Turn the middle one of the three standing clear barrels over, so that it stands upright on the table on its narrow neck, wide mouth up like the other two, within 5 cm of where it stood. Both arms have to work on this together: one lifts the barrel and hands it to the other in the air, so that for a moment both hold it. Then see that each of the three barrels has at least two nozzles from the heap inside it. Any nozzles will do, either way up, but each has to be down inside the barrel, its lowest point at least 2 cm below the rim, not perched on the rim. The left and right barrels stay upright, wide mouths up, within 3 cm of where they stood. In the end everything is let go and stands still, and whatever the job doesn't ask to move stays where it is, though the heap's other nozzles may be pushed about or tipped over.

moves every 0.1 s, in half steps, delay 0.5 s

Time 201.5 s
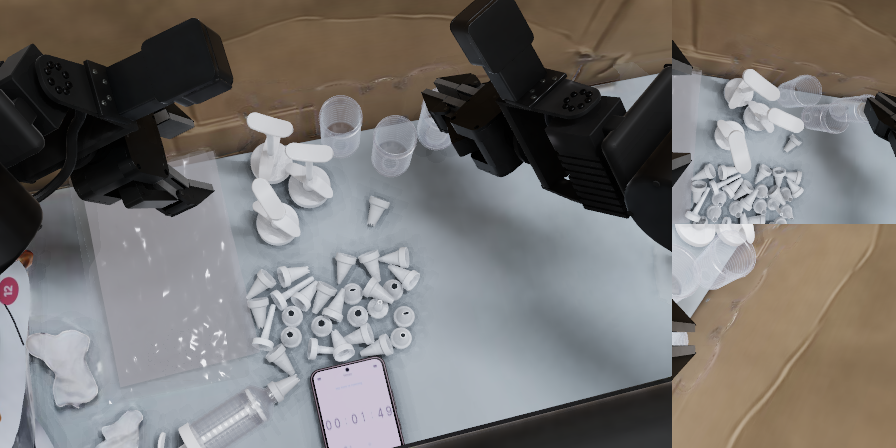C577 R527702330455574549574500568009e609650247 L472684308540591513530500405053e406617234

hold
hold
R496480497
R495460493500498500500
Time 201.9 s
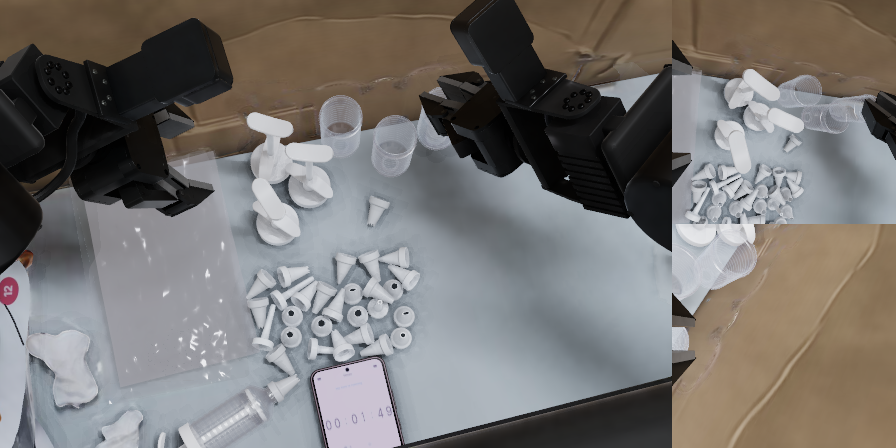C577 R527702330455574549574500568016e609650247 L472684308540591513530500405053e406617234

R481466470502490502500
R469484449502486502500
R472500442500486500500
R473510440500486498509
R471516437500486498509
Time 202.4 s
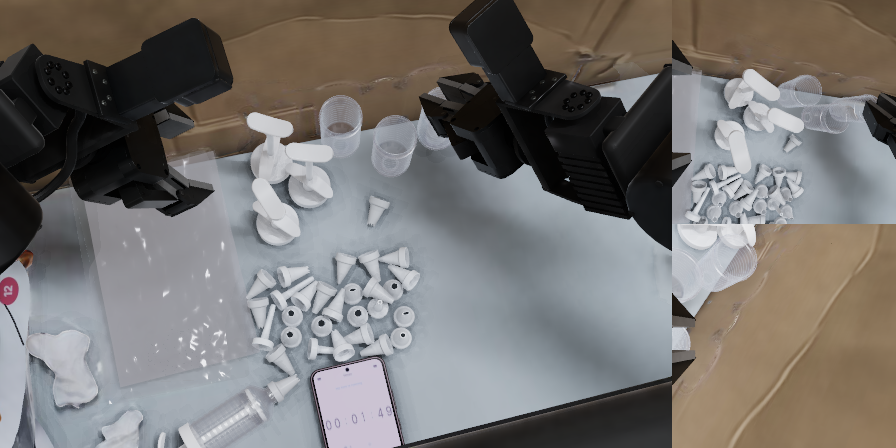C577 R526699328455575548573500568016e609650246 L472684308540591513530500405053e406617234

R469518437498486500506
R471522439498486500500
R469526437500486500500
R469528437498486500500
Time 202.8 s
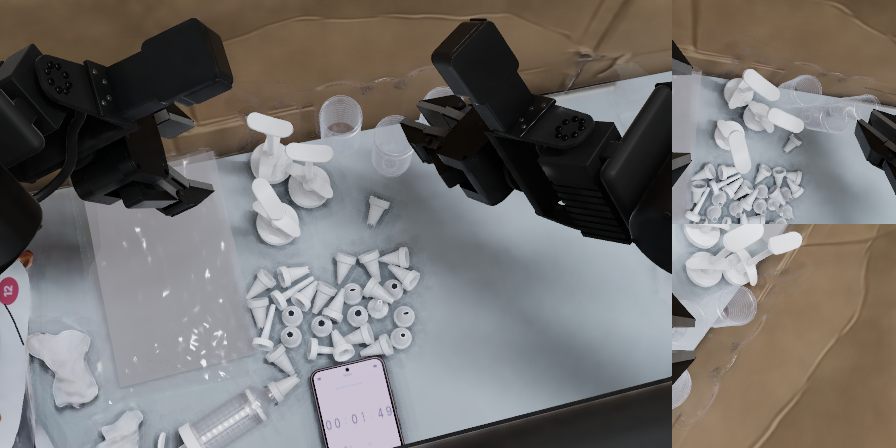C577 R521697320450574545567500574018e611650245 L472684308540591513530500405053e406617234

R472528436498486500500
R471528437500486500500
R471530437498486500500
R477534449498490500500
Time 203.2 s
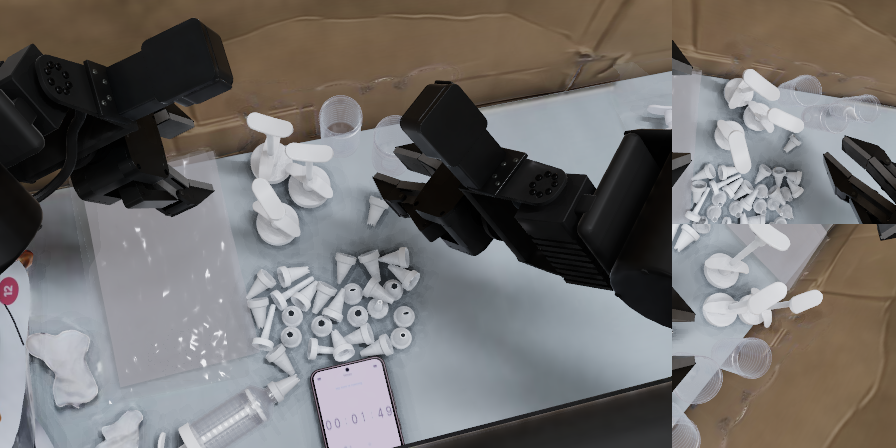C577 R515700309446574541560499580024e612650243 L472684308540591513530500405053e406617234

R483534462498492500500
R486532467498494500500
R488524475498496500500
R490520480498496500500
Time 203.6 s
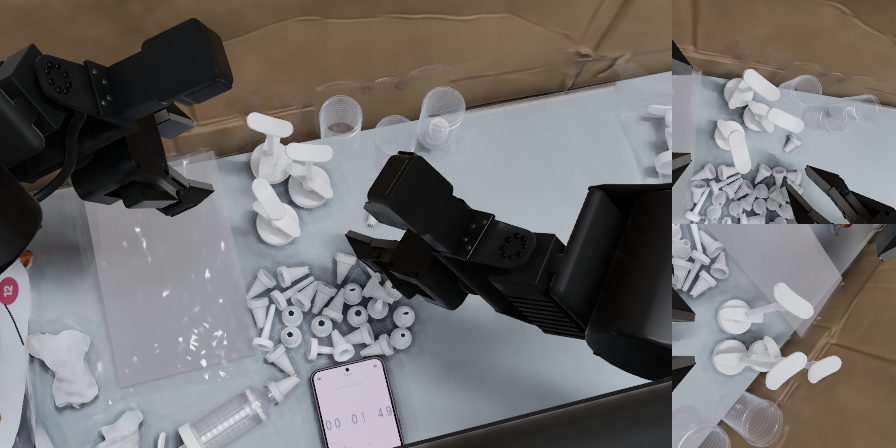C577 R508706295442574535551500586024e612650240 L472684308540591513530500405053e406617234

R494518489
R497516493
R498514498
R496516497
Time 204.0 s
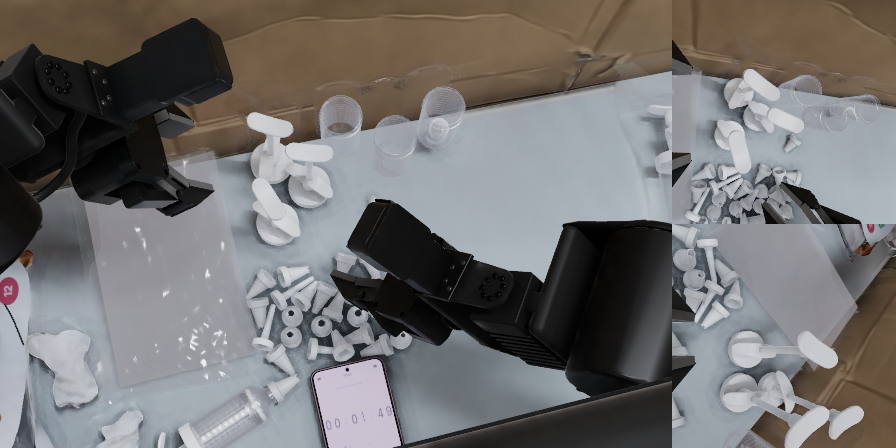C577 R505711290441574532548500588024e612650239 L472684308540591513530500405053e406617234

R496516497
R498514498
R498508498
R498504500
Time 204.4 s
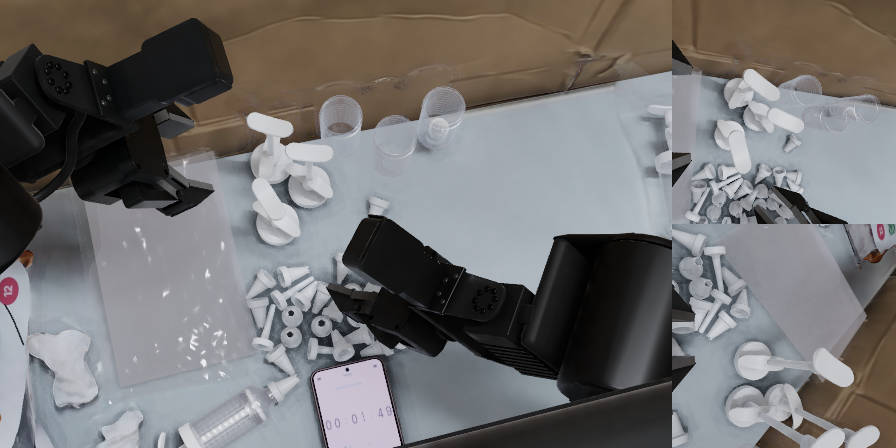C577 R505714288440574531546500589024e611651239 L472684308540591513530500405053e406617234

hold
hold
hold
hold
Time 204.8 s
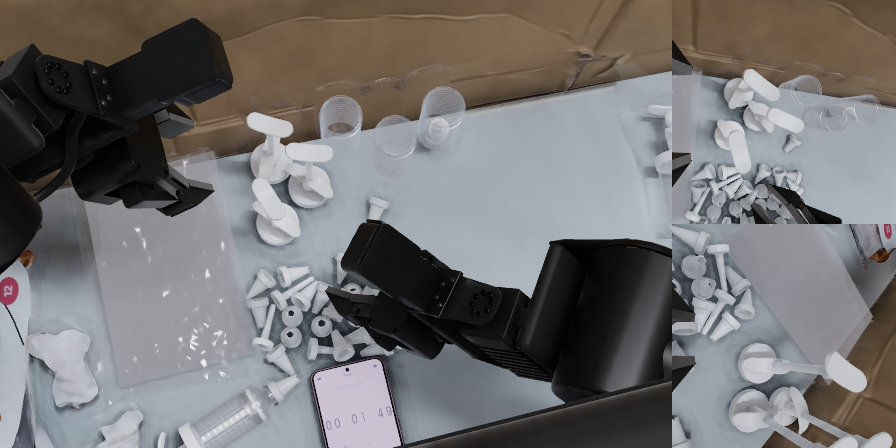C577 R505717288440574531546500589024e610651238 L472684308540591513530500405053e406617234

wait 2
R500512500500500500495
R500524498500500500495
R503532496
R502532498
R502520498500500498494
R500508498500500498494
R500500500500500500490
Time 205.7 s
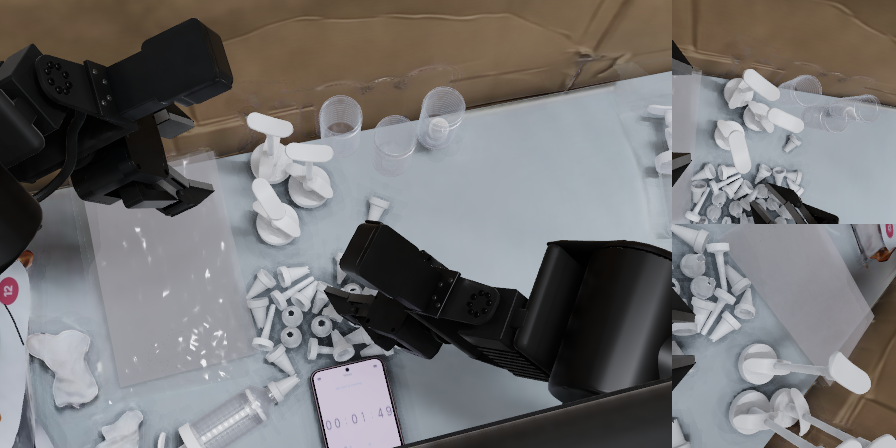C577 R504719288440574531546500589021e610651238 L472684308540591513530500405053e406617234

R502500500500500500491
R502500500500500500492
R502500500500500500494
R502500500500500500495
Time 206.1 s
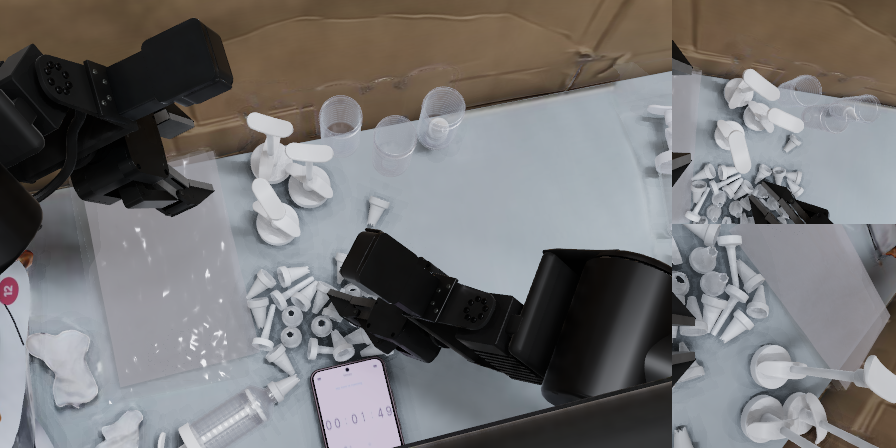C577 R504723287440574531546500589015e609652238 L472684308540591513530500405053e406617234

R502500500500500500495
R502476500500500500504
R500450500
R506422523502504500500
